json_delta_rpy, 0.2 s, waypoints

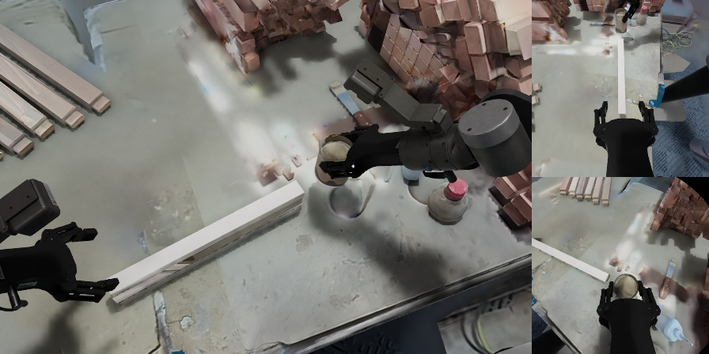R 431 -226 123, 62 34 -71, 49 -87 1, 55. L 416 154 160, 3 -72 -69, -100 -4 0, 71. Camera 125 59 766, 43 -22 -87, -46 -89 0

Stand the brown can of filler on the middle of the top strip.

{"right": {"position": {"x": 0.7, "y": 16.0, "z": 10.0}, "rotation": {"roll": 0.5, "pitch": -0.1, "yaw": 1.4}, "grip": 0.20}, "left": {"rotation": {"roll": -0.1, "pitch": 0.0, "yaw": 0.0}, "grip": 1.00}}
